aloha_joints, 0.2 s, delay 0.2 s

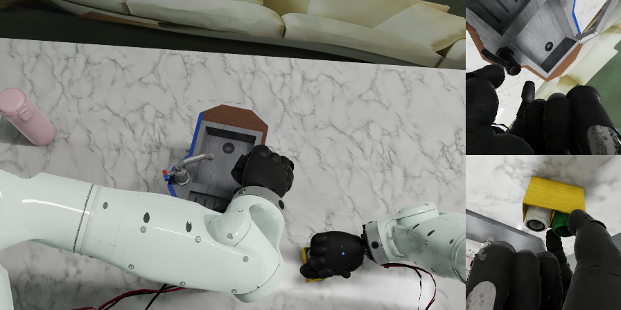R joints 7 -56 -76 -80 -57 -14 -66, 310 -200 64, -50 7 -86, -15 -99 1, 26, tips 16 -131 187, 12 -164 185, -10 -138 116, 10 -132 107, 20 -121 92. L joints -17 -77 15 -113 24 52 -61, 413 -52 308, 0 0 -100, 99 -13 0, 36, tips -7 132 193, -3 178 198, -10 135 108, 3 134 100, 19 124 93. Camera 168 -31 1122, 34 3 -94, 8 -100 0
[-0.303, -1.343, 0.266, -1.972, 0.420, 0.907, -1.069, 0.37, -0.007, 0.132, 0.193, -0.003, 0.178, 0.198, -0.010, 0.135, 0.108, 0.003, 0.134, 0.100, 0.019, 0.124, 0.093, 0.121, -0.969, -1.321, -1.400, -0.987, -0.238, -1.154, 0.28, 0.016, -0.131, 0.187, 0.012, -0.164, 0.185, -0.010, -0.138, 0.116, 0.010, -0.132, 0.107, 0.020, -0.121, 0.092]

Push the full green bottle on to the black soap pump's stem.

[-0.303, -1.343, 0.266, -1.972, 0.420, 0.907, -1.069, 0.36, -0.007, 0.132, 0.193, -0.004, 0.178, 0.198, -0.010, 0.135, 0.108, 0.003, 0.134, 0.100, 0.019, 0.124, 0.092, 0.179, -0.958, -1.337, -1.440, -0.989, -0.258, -1.153, 0.00, 0.016, -0.131, 0.187, 0.012, -0.164, 0.185, -0.010, -0.138, 0.116, 0.010, -0.132, 0.107, 0.020, -0.121, 0.092]
